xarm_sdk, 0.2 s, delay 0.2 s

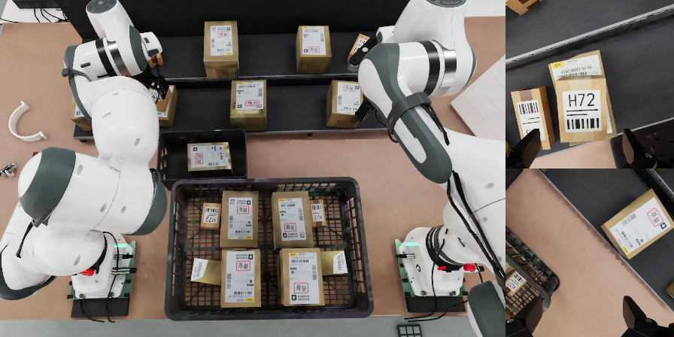R 338 -279 331, 1 0 -100, 73 -68 0, 89. L 494 372 182, 0 -1 -100, -28 -96 1, 89. Camera -90 32 1040, 34 0 -94, -1 -100 -1
right.set_servo_cartesian([337.8, -278.8, 330.6, 179.8, -0.4, 47.1])
right.set_gripper_position(843)
left.set_servo_cartesian([494.1, 371.7, 181.8, 179.2, -0.1, -16.2])
left.set_gripper_position(849)

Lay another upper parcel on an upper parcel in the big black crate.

right.set_servo_cartesian([335.6, -279.7, 332.0, 179.9, 0.1, 46.9])
right.set_gripper_position(849)
left.set_servo_cartesian([513.5, 369.3, 190.4, 179.9, 0.2, -13.8])
left.set_gripper_position(850)
